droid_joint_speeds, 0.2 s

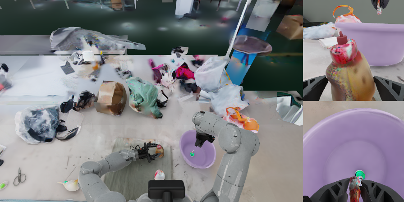R joints -136 72 98 -90 -83 -45 -41, 421 -284 182, -14 -17 -98, -75 67 -1, 17. L joints 34 -49 16 -70 -67 -39 -30, 437 -3 68, 27 -96 -10, -96 -27 -2, 56. Camera -76 46 1174, 67 1 -74, 0 -100 0

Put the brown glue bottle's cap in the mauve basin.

[0.04, -0.09, -0.06, -0.08, 0.03, 0.00, 0.06, 1.00, 0.00, 0.00, 0.00, 0.00, 0.00, 0.00, 0.00, 0.81]
